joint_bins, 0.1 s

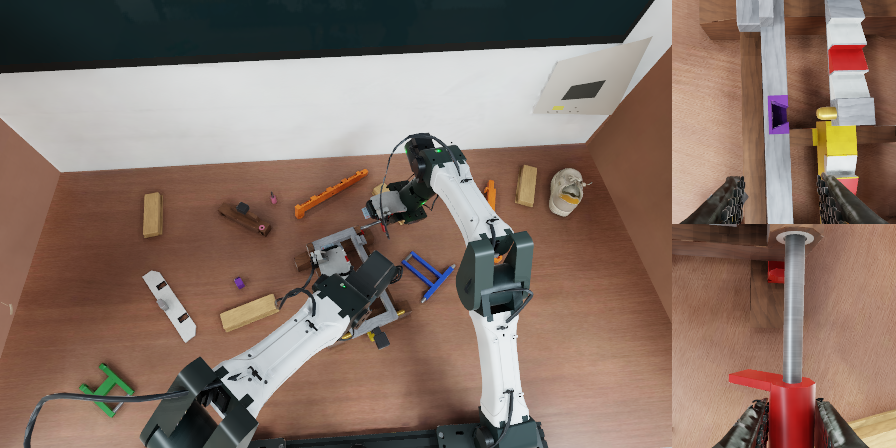R joints 8 144 132 -73 -24 -102, 494 -114 85, 3 41 -91, 93 32 17, 19. L joints -47 100 70 -44 -24 -61, 306 28 123, 47 9 -88, 29 -96 6, 36. Camera 57 43 865, 48 -3 -88, -7 -100 -1

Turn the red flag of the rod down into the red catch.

129 127 127 128 125 128 36 128 128 128 128 128 128 102
